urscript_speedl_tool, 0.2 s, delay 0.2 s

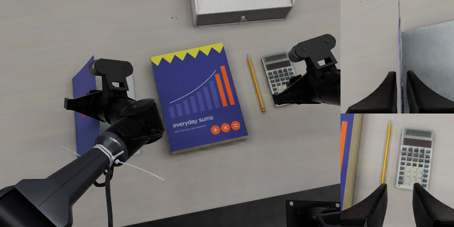R 265 738 256, -13 92 38, 95 0 33, 27. L -164 777 235, -52 75 41, 85 52 11, 13. Camera 892, 0 97 25, 100 0 0

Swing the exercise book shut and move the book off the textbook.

speedl(in_tool([0.000, 0.000, 0.000, 0.00, 0.00, 0.00]), a=5) # right
rq_move(182) # right
speedl(in_tool([-0.017, 0.123, 0.003, -0.67, -0.32, -0.25]), a=5) # left
rq_move(101) # left
